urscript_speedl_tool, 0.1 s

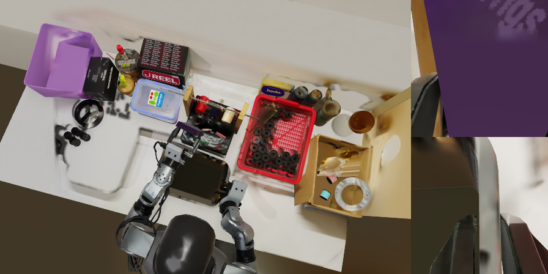R 65 1194 76, -6 66 75, 88 39 -26, 10. L -52 1050 232, 49 -1 87, 87 -2 -49, 62. Camera 1237, 0 98 20, 100 0 0

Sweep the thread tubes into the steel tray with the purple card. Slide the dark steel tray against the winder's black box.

speedl(in_tool([0.043, 0.001, 0.041, -0.02, 0.03, 0.03]), a=5) # right
rq_move(255) # right
speedl(in_tool([0.007, 0.028, 0.091, 0.28, -0.04, -0.01]), a=5) # left
rq_move(114) # left
